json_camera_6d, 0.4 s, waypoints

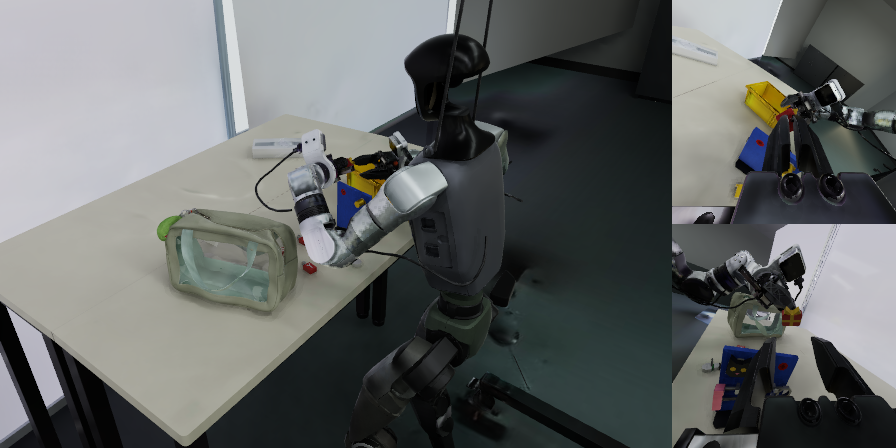R 54 -128 1383, -83 13 -54, -45 -71 53, 37. L 17 -140 1334, 47 -29 83, 81 -23 -53, 3. Camera 760, 0 -86 -52
{"right": {"position": [0.054, -0.128, 1.383], "rotation": [0.321, -0.688, -0.651, -0.455, -0.715, 0.531], "gripper": 0.037}, "left": {"position": [0.017, -0.140, 1.334], "rotation": [-0.350, -0.928, -0.131, 0.813, -0.231, -0.535], "gripper": 0.003}}

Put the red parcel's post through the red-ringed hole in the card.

{"right": {"position": [0.032, -0.129, 1.357], "rotation": [0.305, -0.697, -0.649, -0.463, -0.704, 0.538], "gripper": 0.036}, "left": {"position": [0.018, -0.139, 1.334], "rotation": [-0.351, -0.928, -0.129, 0.812, -0.232, -0.536], "gripper": 0.000}}
